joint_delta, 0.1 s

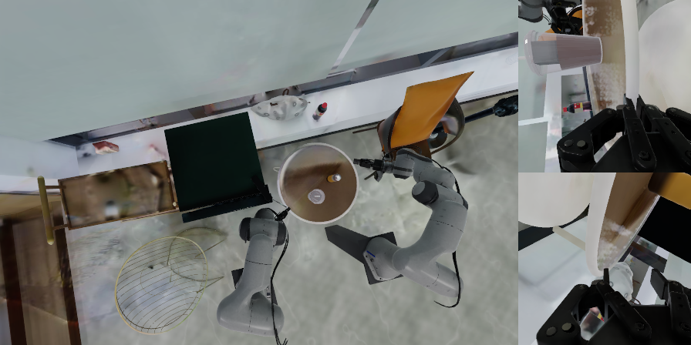R joints -41 91 2 -73 71 108 -101, 510 -475 534, 43 84 -34, -26 47 84, 57. L joints -23 100 -1 -105 -144 84 107, 294 38 474, 49 -84 -24, -9 23 -97, 9. Camera 441 215 2034, 9 -2 -100, -23 -97 0

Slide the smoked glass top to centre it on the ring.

R504492490475513547468499 L498502502501498509500492
